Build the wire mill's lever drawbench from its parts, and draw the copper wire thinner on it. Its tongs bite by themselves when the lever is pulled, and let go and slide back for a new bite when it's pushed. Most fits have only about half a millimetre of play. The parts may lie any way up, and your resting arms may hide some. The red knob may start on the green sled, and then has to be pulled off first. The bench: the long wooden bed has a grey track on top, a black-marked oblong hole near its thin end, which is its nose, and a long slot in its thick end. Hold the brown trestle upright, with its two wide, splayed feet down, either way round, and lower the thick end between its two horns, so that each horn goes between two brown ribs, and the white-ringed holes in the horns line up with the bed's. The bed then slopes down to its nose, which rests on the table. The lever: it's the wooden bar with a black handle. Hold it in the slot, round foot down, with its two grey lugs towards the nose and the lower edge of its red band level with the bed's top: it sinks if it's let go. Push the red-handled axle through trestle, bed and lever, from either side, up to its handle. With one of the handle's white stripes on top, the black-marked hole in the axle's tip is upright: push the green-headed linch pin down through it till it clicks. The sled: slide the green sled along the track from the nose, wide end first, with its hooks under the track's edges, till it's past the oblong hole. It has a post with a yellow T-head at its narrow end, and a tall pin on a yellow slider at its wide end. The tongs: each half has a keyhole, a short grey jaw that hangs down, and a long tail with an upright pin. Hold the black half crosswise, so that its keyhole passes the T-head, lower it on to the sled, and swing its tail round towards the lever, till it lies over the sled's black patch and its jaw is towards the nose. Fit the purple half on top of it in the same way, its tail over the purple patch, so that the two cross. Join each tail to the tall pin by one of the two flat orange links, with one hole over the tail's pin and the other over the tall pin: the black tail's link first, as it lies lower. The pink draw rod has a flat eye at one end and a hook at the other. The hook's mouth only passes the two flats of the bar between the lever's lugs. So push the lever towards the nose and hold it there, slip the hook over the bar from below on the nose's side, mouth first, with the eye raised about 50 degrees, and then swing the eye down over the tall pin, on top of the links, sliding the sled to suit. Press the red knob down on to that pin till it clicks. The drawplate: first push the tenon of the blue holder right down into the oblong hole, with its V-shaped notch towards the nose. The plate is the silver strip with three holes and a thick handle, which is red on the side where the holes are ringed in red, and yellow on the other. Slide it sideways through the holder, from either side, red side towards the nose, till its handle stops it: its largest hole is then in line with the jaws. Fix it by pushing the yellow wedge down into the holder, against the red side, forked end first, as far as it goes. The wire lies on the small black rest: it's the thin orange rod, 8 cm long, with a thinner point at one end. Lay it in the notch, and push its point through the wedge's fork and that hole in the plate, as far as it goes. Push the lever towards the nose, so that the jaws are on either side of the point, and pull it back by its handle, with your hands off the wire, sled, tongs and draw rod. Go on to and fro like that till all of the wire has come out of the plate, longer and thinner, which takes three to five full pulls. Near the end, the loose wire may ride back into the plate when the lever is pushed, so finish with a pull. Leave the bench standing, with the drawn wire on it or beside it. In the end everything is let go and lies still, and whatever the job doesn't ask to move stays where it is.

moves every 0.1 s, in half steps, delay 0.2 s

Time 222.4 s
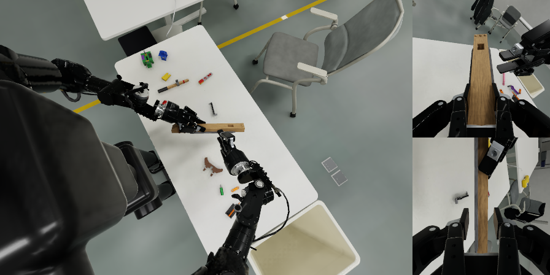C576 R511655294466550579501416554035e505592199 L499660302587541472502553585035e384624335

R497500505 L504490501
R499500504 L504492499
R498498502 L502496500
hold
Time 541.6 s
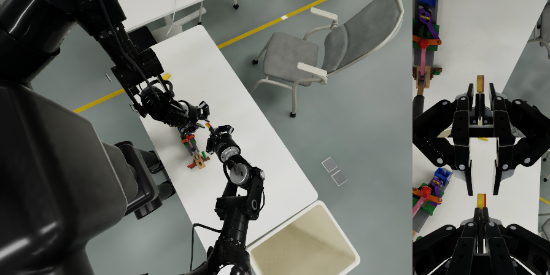C576 R504657300468563570566462565007e506587204 L498655303546588508436540434027e449548327

hold
L502506500
L504512499
L506512501
L506512501500502500500
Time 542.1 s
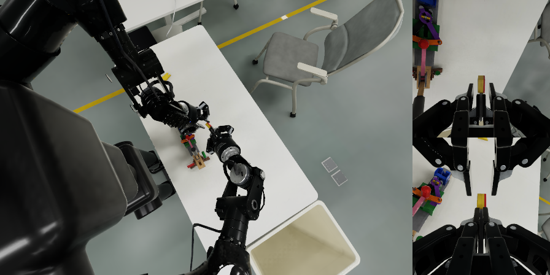C576 R504658300468564570566462565007e506587204 L498656303546588508436539434027e449549327

L508512501500504500500e500522516
L506510501e499524520
L505512503
L507512503
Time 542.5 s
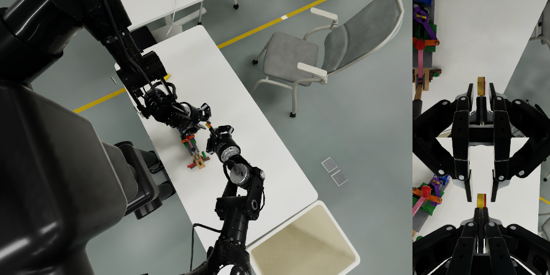C576 R504658300468564570566462565007e506587204 L499658303546588507435540436027e450552327

L508512501
L506514501
L506510501e498522514
L506508501e497522519
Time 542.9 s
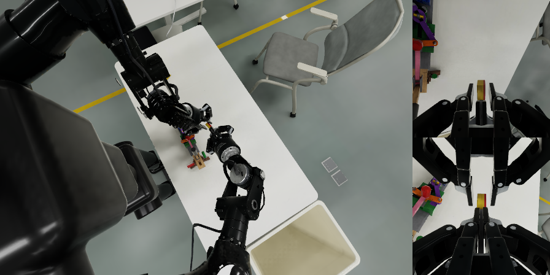C576 R504658300468564570566462565007e506587204 L501661303546588508435540435027e451555329

L503506504
L501502504
hold
hold
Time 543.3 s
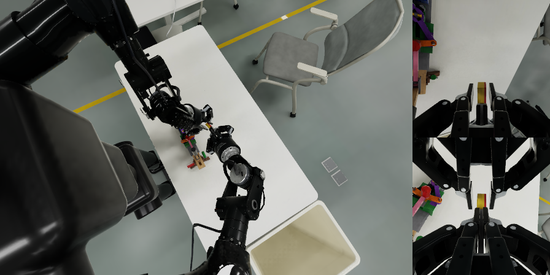C576 R504658300468563570566462565007e506587204 L501662303546588507435539435027e451558330

hold
L502498502500500500474
L502498502500500500474
L502498502500500500485
L500500500500500500488
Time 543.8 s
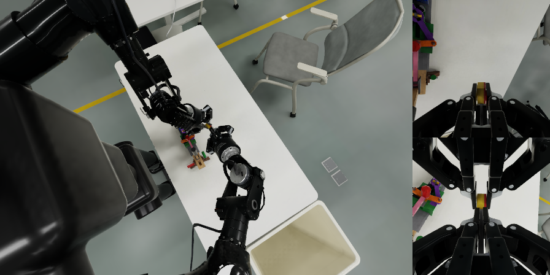C576 R504658300468563570566462565007e506587204 L501662303546588507435539435015e450558331

L500500500500500500488
L500500500500500500488
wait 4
R498500500500500500540
R498500500500500500540
R500500500500500500539
R500500500500500500519
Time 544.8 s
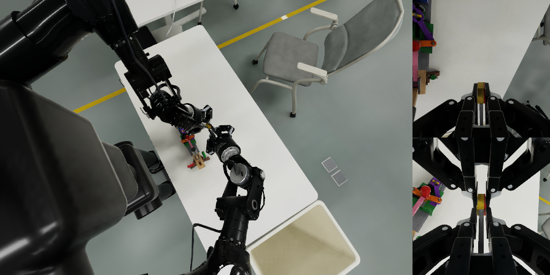C576 R504658300468563570566462565014e506587204 L501662303546588507435539435013e450558331

R500500500500500500507
hold
hold
hold
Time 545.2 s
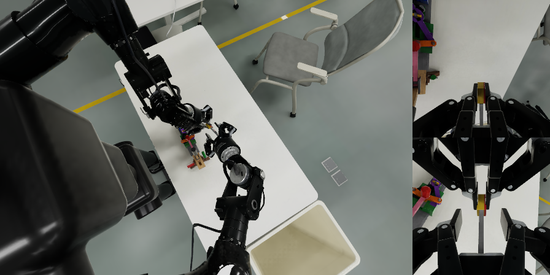C576 R504657300468563570566462565053e506587204 L501662303546588507435539435013e450558331

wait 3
R506490487
R513478476
R520462461
R523452454e512446460
R523464464e512448474 Le496512513
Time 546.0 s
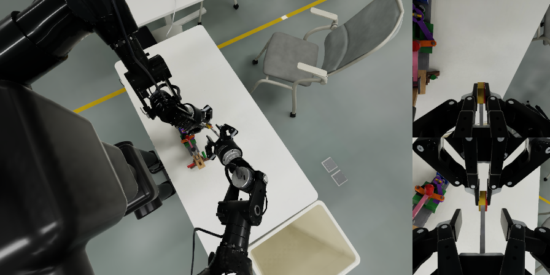C576 R505655297467564570566462565054e507585201 L501662303546588507435539435013e450558331

R516474455494508503500 Le494514515
R503480439490514512500
R505486441490514512500
R498512446491514509500e497472468 L498496500496498501490
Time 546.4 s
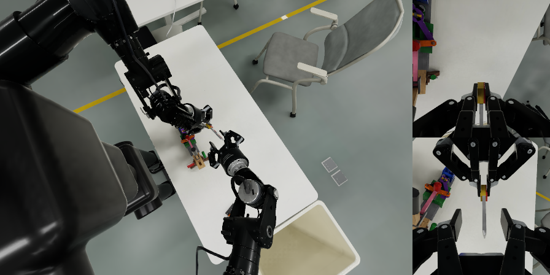C576 R508648288468564570569466563054e509577193 L501662303546589507435539435013e450559332

R488534445489514510500e496480476 L496494499494496503490
R484540446487512510500 L496494499492494503490
R484544458491510509500 L490492500491490505490e487508522
R480556459491510509500 L484492500489488506490e484508527
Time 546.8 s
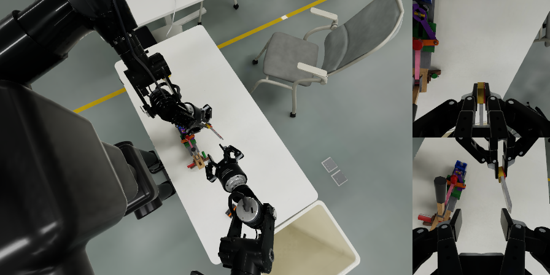C576 R507651278470567568577475559054e508573187 L501662303545589506435537433013e449559333

R478558461491510509500 L482496501489488508490
R479562467491508507500e499514504 L476498500487486508490
R477566471489508508500e500520512 L469498497485484508490
R477562479491508507500 L467498499485482508490
